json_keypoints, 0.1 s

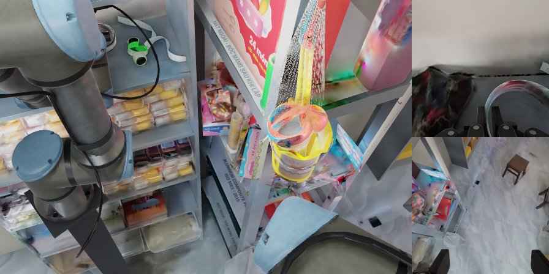R 371 -370 657, 46 0 -89, -1 -100 0, 88. L 299 616 416, 28 76 -58, 93 -37 -5, 11. Camera -20 -288 1197, 37 43 -82, 75 -66 0
{"right": {"points": [315.7, -369.5, 763.4, 371.2, -316.2, 656.8, 370.2, -423.8, 656.8]}, "left": {"points": [265.2, 524.1, 486.2, 312.7, 609.9, 415.4, 284.3, 621.4, 416.8]}}

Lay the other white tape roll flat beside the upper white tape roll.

{"left": {"points": [271.1, 540.1, 468.0, 311.6, 628.1, 396.3, 292.7, 635.7, 397.9]}}
